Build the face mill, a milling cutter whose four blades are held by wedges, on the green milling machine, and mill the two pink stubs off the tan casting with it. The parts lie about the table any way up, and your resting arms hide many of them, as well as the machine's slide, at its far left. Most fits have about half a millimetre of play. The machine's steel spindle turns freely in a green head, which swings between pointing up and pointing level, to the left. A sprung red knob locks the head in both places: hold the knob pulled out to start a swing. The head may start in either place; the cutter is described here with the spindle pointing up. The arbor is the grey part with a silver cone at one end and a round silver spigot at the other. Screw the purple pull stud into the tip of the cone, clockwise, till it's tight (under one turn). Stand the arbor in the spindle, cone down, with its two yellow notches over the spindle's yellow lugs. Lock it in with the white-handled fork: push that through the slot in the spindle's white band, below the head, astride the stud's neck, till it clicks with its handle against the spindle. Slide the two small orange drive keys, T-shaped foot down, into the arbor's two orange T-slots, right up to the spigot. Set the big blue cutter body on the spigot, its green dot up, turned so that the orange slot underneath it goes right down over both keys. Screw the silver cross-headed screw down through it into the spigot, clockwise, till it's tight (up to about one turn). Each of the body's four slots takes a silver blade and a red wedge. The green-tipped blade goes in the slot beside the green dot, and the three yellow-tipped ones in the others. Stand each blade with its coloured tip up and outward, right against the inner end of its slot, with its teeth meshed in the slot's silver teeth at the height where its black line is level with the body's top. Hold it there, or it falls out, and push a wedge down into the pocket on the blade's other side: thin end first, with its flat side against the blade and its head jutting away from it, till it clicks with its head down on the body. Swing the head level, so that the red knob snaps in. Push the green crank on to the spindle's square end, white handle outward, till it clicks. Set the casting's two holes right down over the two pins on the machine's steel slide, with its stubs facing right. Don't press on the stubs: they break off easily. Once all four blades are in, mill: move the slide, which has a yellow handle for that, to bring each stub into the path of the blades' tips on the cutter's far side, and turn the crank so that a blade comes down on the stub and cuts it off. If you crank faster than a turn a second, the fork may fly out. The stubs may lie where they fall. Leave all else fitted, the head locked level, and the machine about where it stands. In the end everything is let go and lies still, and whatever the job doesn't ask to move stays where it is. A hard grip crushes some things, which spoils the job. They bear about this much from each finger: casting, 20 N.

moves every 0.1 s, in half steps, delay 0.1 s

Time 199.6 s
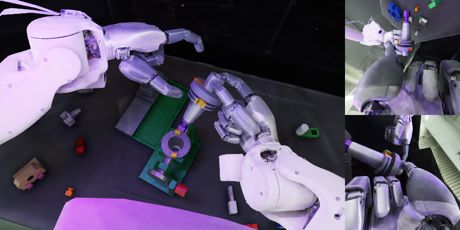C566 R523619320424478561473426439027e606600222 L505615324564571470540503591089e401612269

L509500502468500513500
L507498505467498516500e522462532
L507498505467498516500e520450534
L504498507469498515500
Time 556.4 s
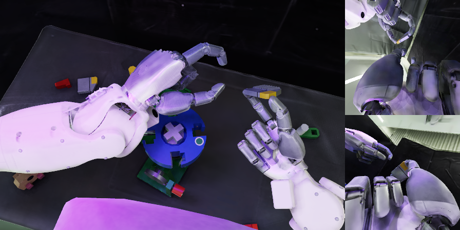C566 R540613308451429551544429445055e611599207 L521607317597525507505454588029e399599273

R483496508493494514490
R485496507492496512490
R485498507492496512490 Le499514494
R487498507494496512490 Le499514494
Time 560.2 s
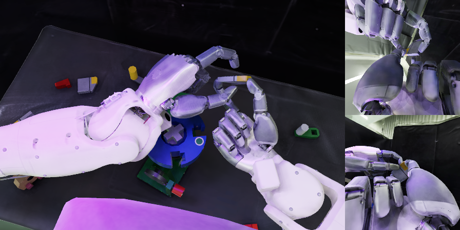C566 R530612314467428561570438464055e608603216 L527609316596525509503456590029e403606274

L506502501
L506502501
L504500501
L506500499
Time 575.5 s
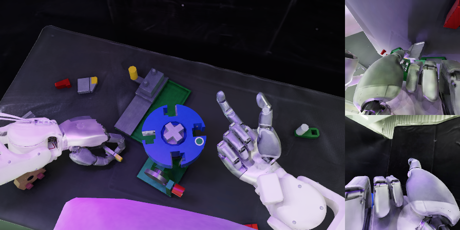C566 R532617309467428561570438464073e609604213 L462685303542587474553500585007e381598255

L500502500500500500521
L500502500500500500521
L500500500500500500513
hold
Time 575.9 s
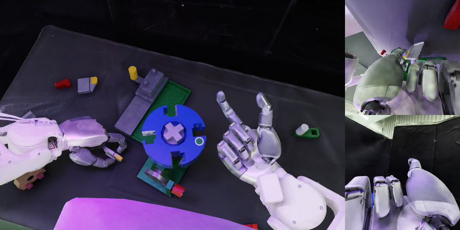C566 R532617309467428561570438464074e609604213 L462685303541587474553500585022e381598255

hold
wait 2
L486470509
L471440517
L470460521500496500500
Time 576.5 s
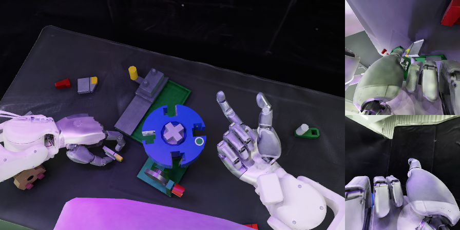C566 R532617309467428561570438464074e609604213 L460680304541587473553500584023e380596254

L478492521500490502500
L482500518500490502500
L482500520500490502500
L482502520501490504500
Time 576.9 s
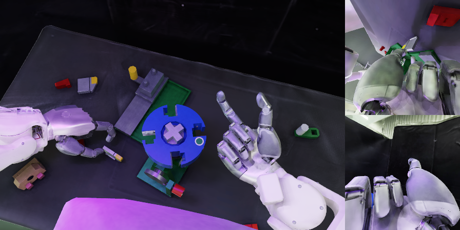C566 R532617309467428561570438464074e609604213 L455677308542588476548501588023e378593252

L480500521499490504500
L480500521498490502500
L489500513500492502500
L489500513500492502509
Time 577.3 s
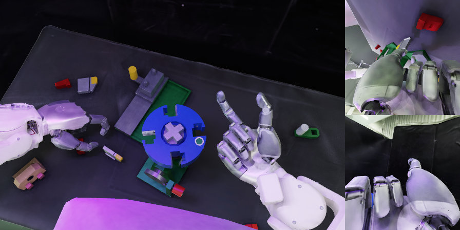C566 R532617309467428561570438464074e609604213 L452677312541589479542502591023e378593252

L484500518500492502509
L480502521500490502505
L480500521498490502500
L482500520498490502500
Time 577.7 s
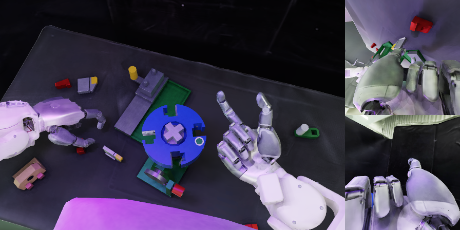C566 R532617309467428561570438464074e609604213 L448678316541589482535502594031e378593251

L482500520500490502500
L482502520501490504500
L487500513500492502500
L489500513500492500500
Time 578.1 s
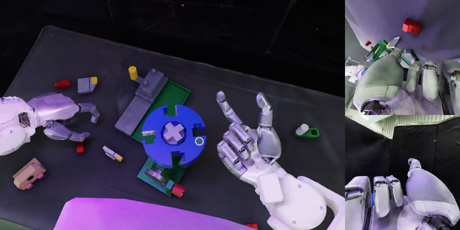C566 R532617309467428561570438464074e609604213 L444678320540590485528503596031e378592251

L484500520500490502500
L482500520501490504500
L482500520498490502500
L482502520498490502500
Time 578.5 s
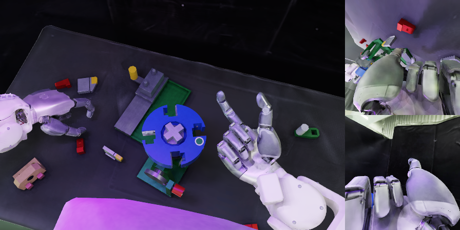C566 R532617309467428561570438464074e609604213 L441678324540591488521503598031e378592251

L484502520500490502500
L482500520500490502500
L489500513500494502500
L489500513500494502500
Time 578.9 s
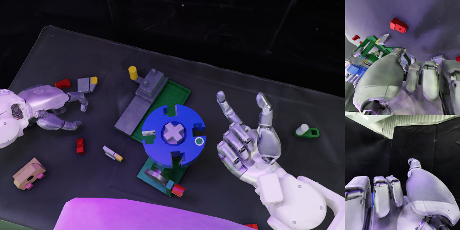C566 R532617309467428561570438464074e609604213 L437678328539592491514503599031e378592252

L484500518498492502500
L482500520498490502500
L484500520500490502500
L484502520501490504500
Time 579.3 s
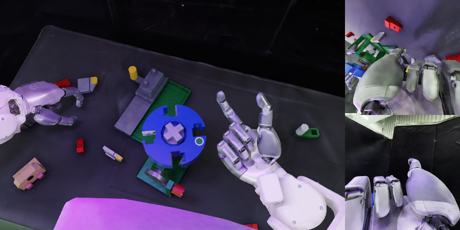C566 R532617309467428561570438464074e609604213 L434678332538592493509504600031e378592252

L484502520501490504500
L484500520500490502500
L489500513500492500500
L489500515498492502500
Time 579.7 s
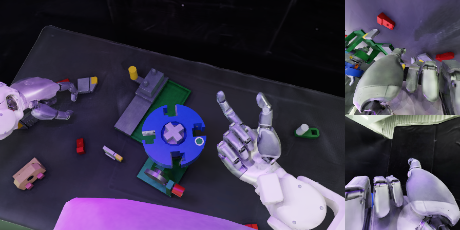C566 R532617309467428561570438464074e609604213 L430678336536593497500504600031e379593253

L484500520498492502500
L482500520500492502500
L484502518500490502500
L484500520500490502500
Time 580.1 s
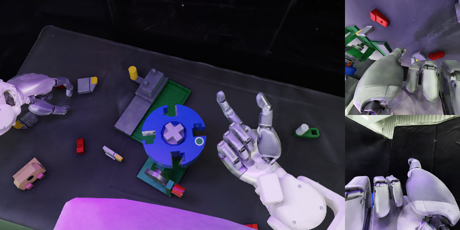C566 R532617309467428561570438464074e609604213 L426678340535594499494504600031e379593254

L484500520500490502500
L484500520498490502500
L489500513498494502500
L489500515500494502500
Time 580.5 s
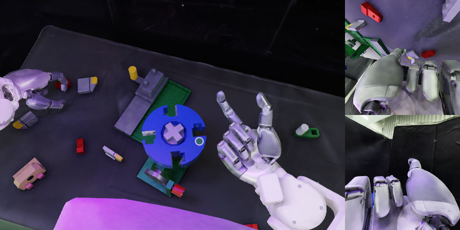C566 R532617309467428561570438464074e609604213 L423678344533594501486504599031e380594255

L484502520500490502500
L484502520500490502500
L484502520500490502500
L484502520500490502500
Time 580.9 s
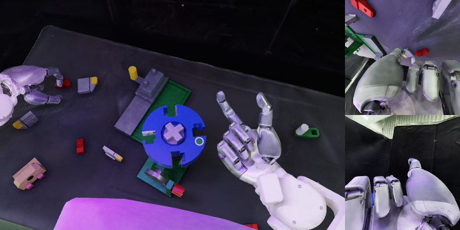C566 R532617309467428561570438464074e609604213 L419679348531595504480503598031e381595256

L485502518498490502500
L487500515498492502500
L489500515500494502500
L491504514500494502500
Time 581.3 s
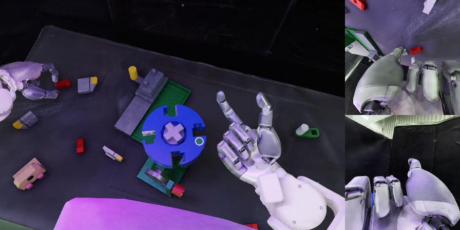C566 R532617309467428561570438464074e609604213 L416679352529596505473503596031e382596258

L494508512500494502500
L494508510
L494508510500496500500
L498506509500496500500
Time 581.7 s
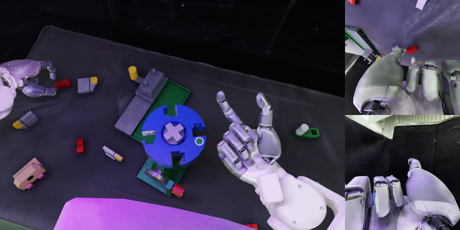C566 R532617309467428561570438464074e609604213 L414680354527596507469502595031e383597259

L498506509500496500500
L495506507
L497506505500496500500
L499504504
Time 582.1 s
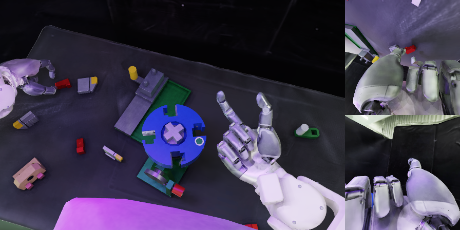C566 R532617309467428561570438464074e609604213 L413682356527596507466502594031e385598260

L499504504500498502500
L499504504
L497504507500498500500
L497504505
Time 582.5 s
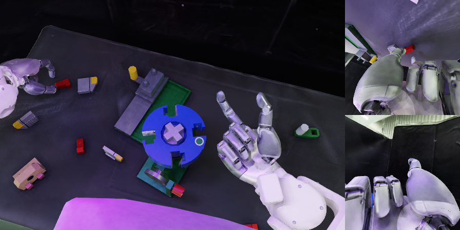C566 R532617309467428561570438464074e609604213 L412682357526596508465501594031e385598261

L499504504500498500500
L499504504
L499504504500498500500
L499504504
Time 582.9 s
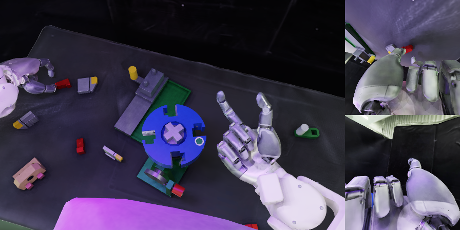C566 R532617309467428561570438464074e609604213 L412683358525596509463501593031e386599262

L499504504498498500500
L499502504498496500500
hold
hold
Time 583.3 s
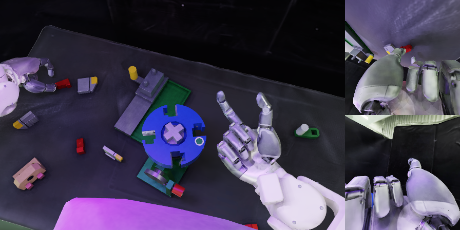C566 R532617309467428561570438464074e609604213 L411684359525597508461502592031e387600262

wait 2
L504506501
L506510501500498500500
L506512499
L506510499500496500500
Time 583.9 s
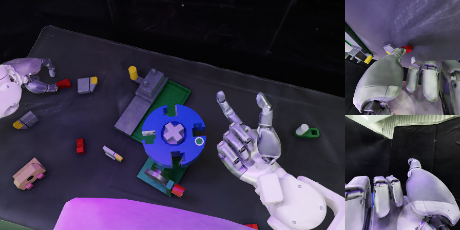C566 R532617309467428561570438464074e609604213 L412685359525597509461502592031e388600263

L506510499
L506508499
L504508499500498500500
L504508499
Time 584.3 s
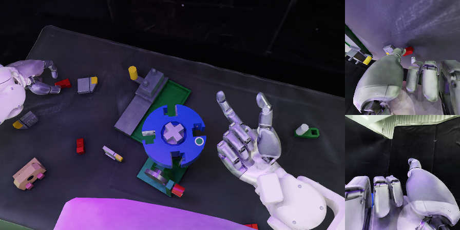C566 R532617309467428561570438464074e609604213 L413687359525597509459502591032e388601263

L502504500
L500504500
L500508500
L502508500
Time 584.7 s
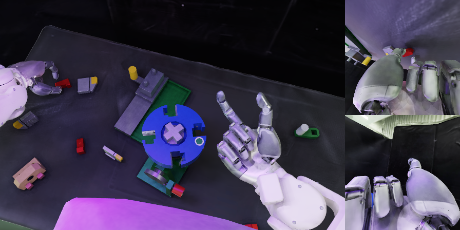C566 R532617309467428561570438464074e609604213 L413688359524597509458502591032e389602263

L504508501
L502508502
L502506500
L502506500
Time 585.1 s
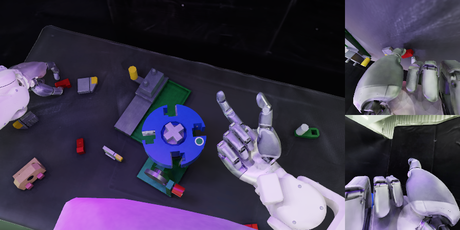C566 R532617309467428561570438464074e609604213 L414689359524597509458502591032e390603264

L504508499
L504506499
hold
hold
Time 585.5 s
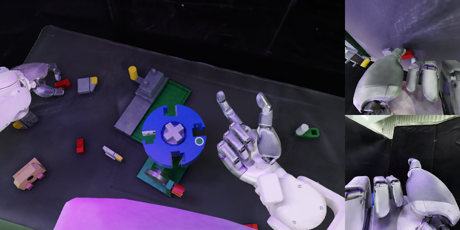C566 R532617309467428561570438464074e609604213 L414690359524597509458502591032e390603264

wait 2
L500502500
L500504500
hold
L500504500
hold
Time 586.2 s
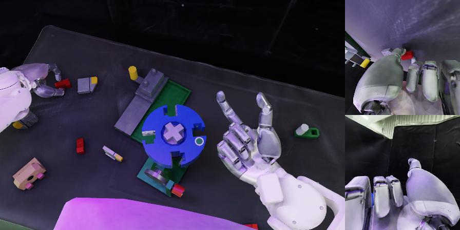C566 R532617309467428561570438464074e609604213 L414691359525597509458502591032e390604264

L500502500
hold
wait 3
L500502500500498500467
L500502500500498500467
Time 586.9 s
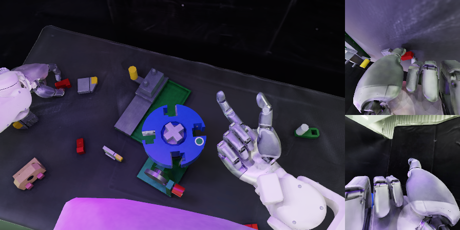C566 R532617309467428561570438464074e609604213 L414691359525597509458502591022e391604264

L500500500500500500490
L500500500500500500490
L500500500500500500490
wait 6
R496494501503500497500 L502488500
R492488502507500494500 L503476497502502498490
R491486504507502494500 L502472498
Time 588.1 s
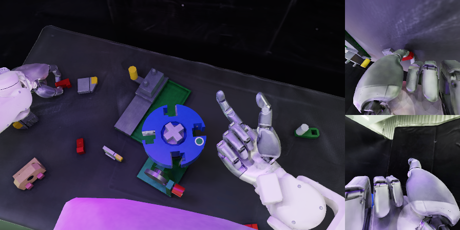C566 R532616309466428560569437463074e609603213 L415690359525596509458502591013e390603264

R491486504506502492500 L502472498
R490484502506500492500 L504472499502500498490
R492484502507500494500 L504472499
R490486502506502492500 L502472498500502498490
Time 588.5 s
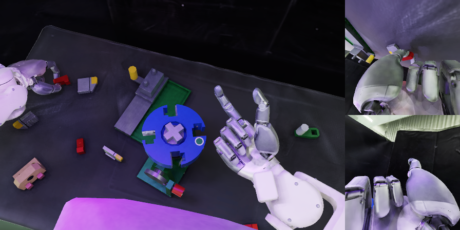C566 R530613310463426557565436459074e609603214 L416684358527596510459502591013e387600262

R493488504506502492500 L502476498
R493488504507500494468 L507478496501502496490
R492486502507502494468 L509476494503504493490
R490486502507502494490 L510476492503504495490
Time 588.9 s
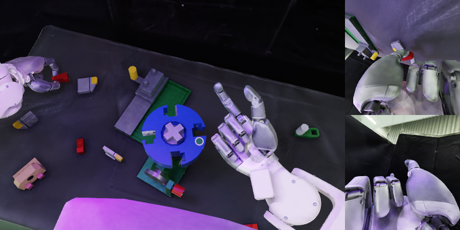C566 R528611311460426554561435455048e608603216 L417679357529595509461503592013e385598261

R491486504507500494500 L510476492503504495490
R493486504506500492500 L511476493503504493490
R492486502506502492500 L511476493501504494490
R490486502506502492500 L513474493501504494490
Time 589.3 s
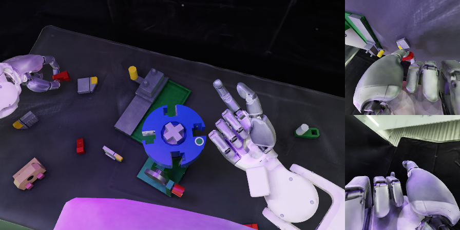C566 R527608311457425550558434452041e608602217 L419675356533594510464503593013e383596258

R490486502505500495500 L511476493503504493490
R492486502507500494500 L510480492503504495490
R493486504506502492500 L512478491503504493490
R493486504506502492500 L513476493503504493490
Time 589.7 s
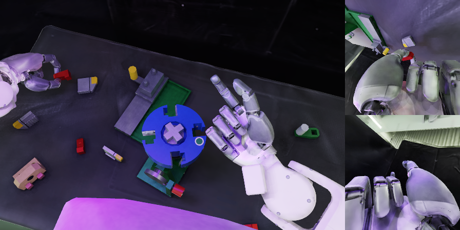C566 R525605312453425547554434448041e607602218 L422670354538592510467503594013e381594256

R490486502507500494500e497508503 L513476493501504494490
R491486504507502494500e497510503 L512478491501504494490
R490488502506502492500 L512478491503504493490
R492486502506500492500 L514476491503504493490
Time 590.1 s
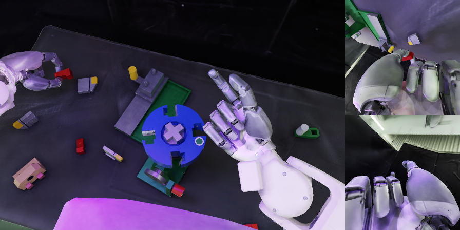C566 R523602312450425544550434444041e607602219 L425665352543590509471504596013e379592254

R492486502507500494500 L513478493503504493490
R492488502507502494500 L511480493503504493490
R493486504507502494500 L512478491503506493490
R491486504506500492500 L514476491503506493490
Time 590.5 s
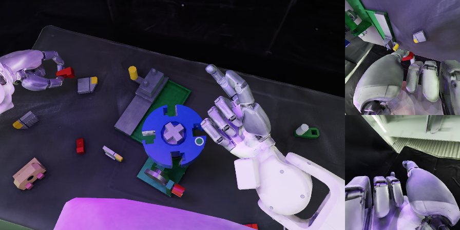C566 R521599313447426540547434441041e607602220 L428661350547588509474504597013e378590252

R491486504506500492500 L514478491501504494490
R490486502507502494500e497508503 L512478491501504494490
R492486502507502494500e496510501 L512476491503504493490
R492488502505500493500 L514476491503504493490
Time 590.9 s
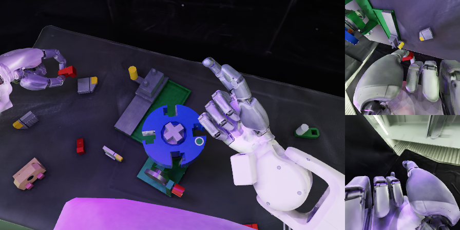C566 R519596313443426537543435437041e606602222 L431656348552585508478504597013e377589251

R492488502505500493500 L513480493503504493490
R490486502507502494500 L513480493503504493490
R490486502507502494500 L512478491503506493490
R491486504506500492500 L512476491503506493490
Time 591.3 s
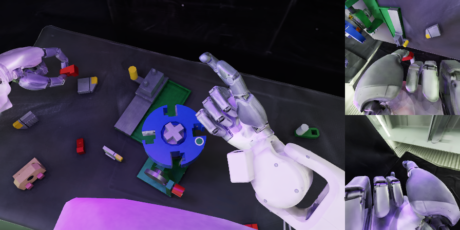C566 R518594314440428534539436434041e605602223 L434652346556582508481503598013e376588249

R493486504506500492500 L514476491501504494490
R492486502507502494500e497508503 L514478491501504494490
R490486502507502494500e495510503 L512478491503504493490
R490488502506500492500 L514478491503504493490
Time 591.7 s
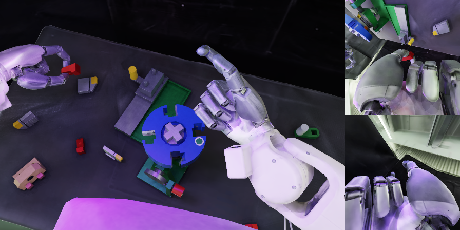C566 R516590314437429531535438430041e605602224 L437647344560580507485503599013e375587247

R492488502506500492500 L513478493503504493490
R493488504505502495500 L513478493503504493490
R491490504505502495500 L513478493503506493490
R490488502506502492500 L512478491503506493490
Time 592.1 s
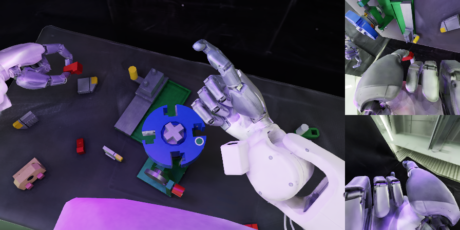C566 R514588315434431529532439427041e604601225 L440642342564576506489502599013e374586246

R492488502506500492500 L514478491501504494490
R490488502507500494500 L514476491501504494490
R490488502507502494500 L514476491503504493490
R492490502506502492500 L514478491502504491490
